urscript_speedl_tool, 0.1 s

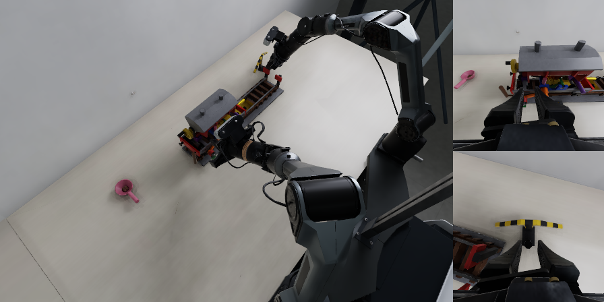R 177 758 872, -44 87 21, 44 0 90, 31. L -26 674 450, -64 50 58, 67 0 74, 22. Camera 797, 0 85 52, 100 0 0

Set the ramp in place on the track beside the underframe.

speedl(in_tool([0.002, 0.002, 0.001, 0.00, 0.00, 0.00]), a=5) # right
rq_move(177) # right
speedl(in_tool([0.000, 0.000, 0.000, 0.00, 0.00, 0.00]), a=5) # left
rq_move(199) # left
